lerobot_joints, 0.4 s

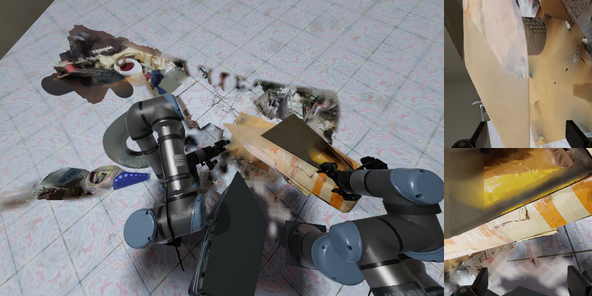R joints -73 -45 -156 -56 92 67, 250 -354 348, 21 10 -97, -75 -62 -22, 88. L joints -68 -171 -134 72 25 143, 458 79 138, 57 -75 -34, -17 30 -94, 88. Camera 84 5 1017, 37 11 -92, 12 -99 -7
{"right_j1.pos": -73.4, "right_j2.pos": -45.2, "right_j3.pos": -155.7, "right_j4.pos": -56.2, "right_j5.pos": 91.9, "right_j6.pos": 67.4, "right_grip.pos": 100, "left_j1.pos": -67.9, "left_j2.pos": -171.4, "left_j3.pos": -133.9, "left_j4.pos": 71.8, "left_j5.pos": 24.9, "left_j6.pos": 143.0, "left_grip.pos": 100}

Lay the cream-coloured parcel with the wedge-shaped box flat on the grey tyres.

{"right_j1.pos": -87.2, "right_j2.pos": -51.1, "right_j3.pos": -156.8, "right_j4.pos": -47.4, "right_j5.pos": 96.9, "right_j6.pos": 52.9, "right_grip.pos": 100, "left_j1.pos": -68.9, "left_j2.pos": -172.7, "left_j3.pos": -132.3, "left_j4.pos": 78.4, "left_j5.pos": 27.1, "left_j6.pos": 135.3, "left_grip.pos": 100}
